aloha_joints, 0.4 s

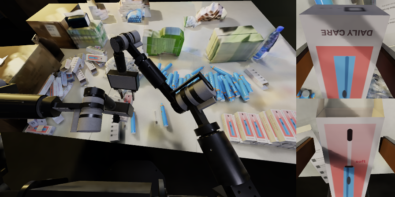R joints 8 109 42 -32 70 123 61, 548 -29 147, -20 3 -98, -15 -99 0, 62. L joints -51 106 12 -81 -132 74 101, 448 -15 136, 20 -3 -98, 15 99 0, 49. Torso joints 320. Base. Head 0 46. Camera 208 -177 686, 52 5 -85, 2 -100 -5
[-0.887, 1.856, 0.213, -1.414, -2.306, 1.295, 1.755, 0.66, 0.140, 1.894, 0.741, -0.562, 1.218, 2.146, 1.056, 0.84, 0.320, 0.000, 0.000, 0.000, -0.001, 0.798]

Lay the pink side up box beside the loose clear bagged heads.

[-0.887, 1.856, 0.213, -1.414, -2.306, 1.295, 1.755, 0.64, 0.100, 1.879, 0.733, -0.625, 1.226, 2.146, 1.090, 0.83, 0.320, 0.000, 0.000, -0.001, 0.000, 0.797]
